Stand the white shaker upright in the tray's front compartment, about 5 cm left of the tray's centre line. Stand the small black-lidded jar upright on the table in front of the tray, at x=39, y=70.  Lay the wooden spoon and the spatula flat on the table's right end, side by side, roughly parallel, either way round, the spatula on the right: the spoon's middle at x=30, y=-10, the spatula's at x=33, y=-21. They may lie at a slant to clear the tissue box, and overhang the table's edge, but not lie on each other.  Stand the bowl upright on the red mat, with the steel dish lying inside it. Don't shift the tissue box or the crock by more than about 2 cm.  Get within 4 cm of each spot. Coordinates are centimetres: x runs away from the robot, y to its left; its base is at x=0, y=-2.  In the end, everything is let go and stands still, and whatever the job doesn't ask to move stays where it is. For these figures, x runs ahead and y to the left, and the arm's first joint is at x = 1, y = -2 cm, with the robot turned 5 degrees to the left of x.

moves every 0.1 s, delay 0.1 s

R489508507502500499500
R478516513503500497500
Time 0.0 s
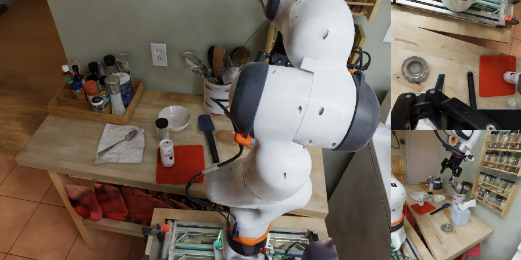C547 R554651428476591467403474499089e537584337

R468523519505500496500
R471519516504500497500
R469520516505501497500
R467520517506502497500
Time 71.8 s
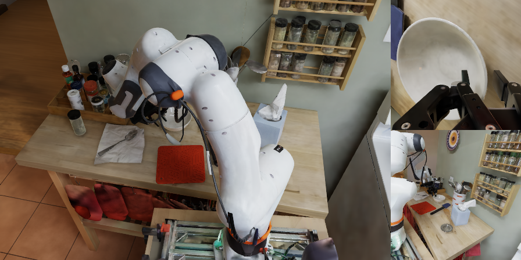C547 R464736487544589514416546470036e491608398

R500501498
R498499497
R498497497
R499496498
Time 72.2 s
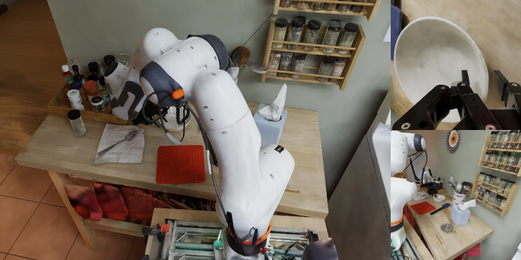C547 R464738487543589515416546470036e492608399

R501496499
R502497499
R502498499
hold
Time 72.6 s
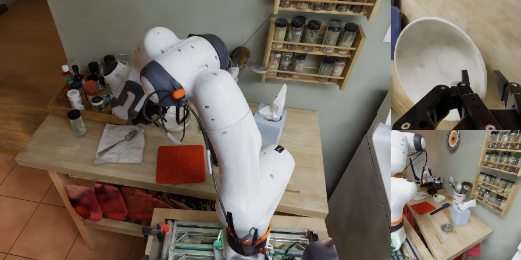C547 R464737487543589515416545471036e492608398

hold
hold
hold
R500501500500500499464
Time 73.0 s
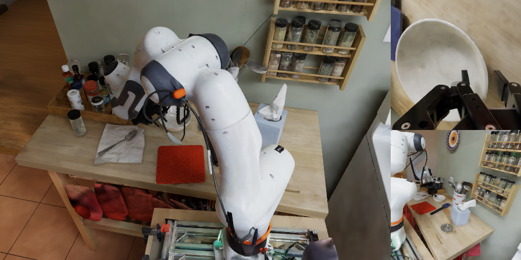C547 R464737486543589515416545471036e493607398

R500500500500500500464
R500500500500500500467
R500500500500500500477
R500500500500500500487
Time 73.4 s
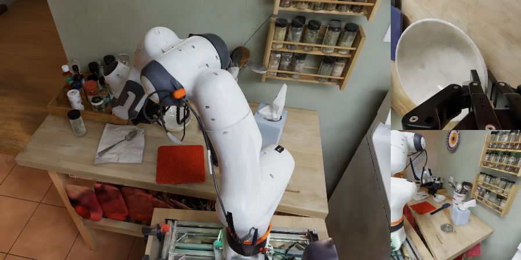C547 R464737486543589515416545470013e493607398

R500500500500500500494
R500500500500500500494
R500500500500500500494
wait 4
R494477498
R489454496
R490455496
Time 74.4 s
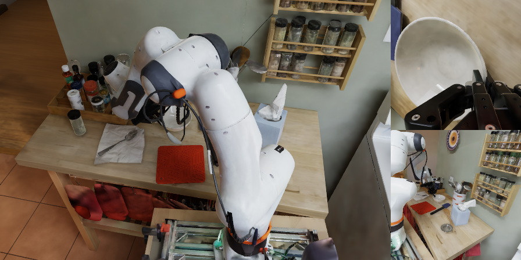C547 R464736486542589515416545470007e493607398

R492462497
R496477498
R500490498
R501496498
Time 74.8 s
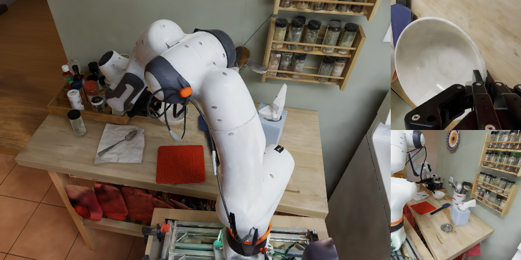C547 R461726486541590516415544472007e496603395

R501497498
R500497499
R499497500
R498497502
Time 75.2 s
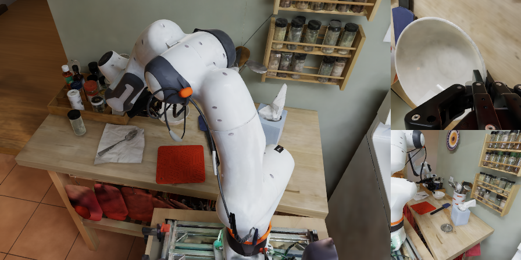C547 R462726485543589515416545471007e496603395

R498497503
R499498503
hold
hold
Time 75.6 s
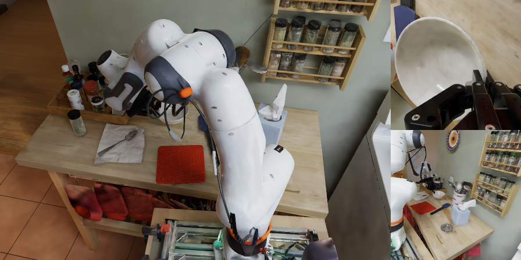C547 R462725485543589515416545470007e495603395

hold
hold
hold
hold
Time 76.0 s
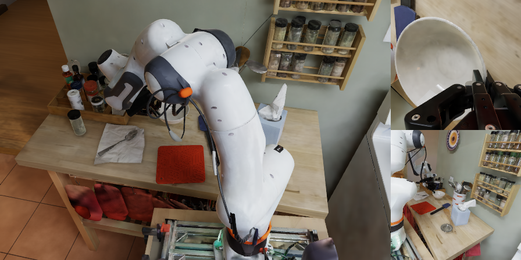C547 R462725485543589515416545470007e495603395

hold
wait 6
R501496486500503500494
R503492472500507500494
R505488460500509500494
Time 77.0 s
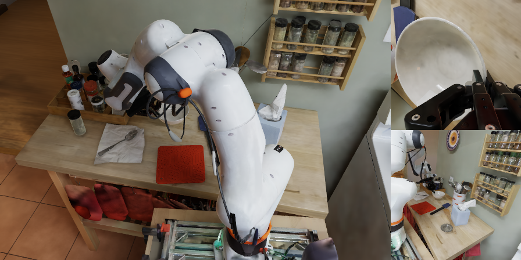C547 R462725485543589514416545471007e495603394

R508482450501511500494
R511478445501511500494
R513476444501511501494
R514478443501511501494
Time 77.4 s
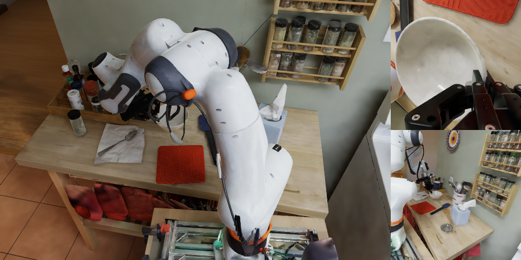C547 R461723474545589510414546478007e497599390

R515480442501511501494
R515483442501511501494
R516489441501511501494
R517494440501511501494
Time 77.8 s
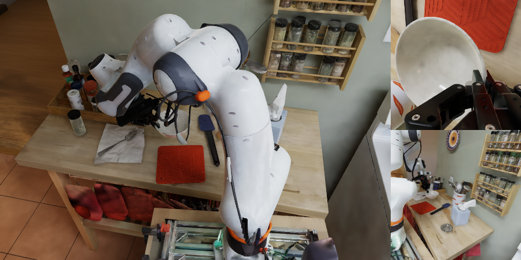C547 R463718461546589506413546486007e502594384

R518498442501511501494
R518509447501511501494
R517517452502511501494
R515522459502510501494
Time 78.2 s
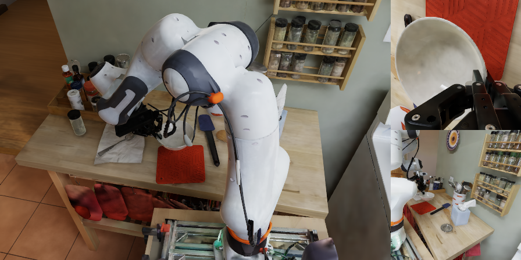C547 R466720446547588501412547494007e506590379

R510525471502507502494
R506524482502504503494
R502522490502503503494
R500521494502502502494
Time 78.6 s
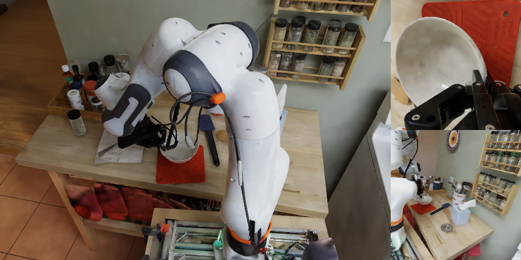C547 R469726439547588498412547498007e506590379

R500519495502502502494
R500517496502502502494
R500515496502502502494
R500514496502502502494
